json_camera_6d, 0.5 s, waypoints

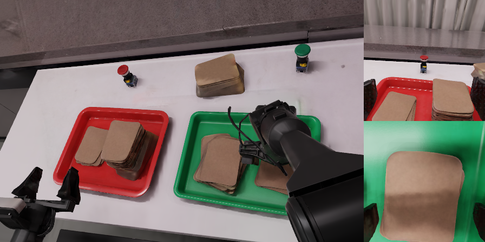R 224 89 690, 34 39 86, 93 2 -37, 99. L -284 117 679, 15 -84 53, 93 -6 -37, 100. Camera 716, -31 -48 -82
{"right": {"position": [0.224, 0.089, 0.690], "rotation": [0.166, -0.919, 0.357, 0.927, 0.022, -0.375], "gripper": 0.099}, "left": {"position": [-0.284, 0.117, 0.679], "rotation": [-0.343, -0.545, -0.765, 0.927, -0.065, -0.369], "gripper": 0.100}}

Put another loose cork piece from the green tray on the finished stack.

{"right": {"position": [0.226, 0.098, 0.704], "rotation": [0.247, -0.914, 0.322, 0.905, 0.099, -0.415], "gripper": 0.100}, "left": {"position": [-0.284, 0.117, 0.679], "rotation": [-0.343, -0.544, -0.765, 0.927, -0.065, -0.369], "gripper": 0.100}}
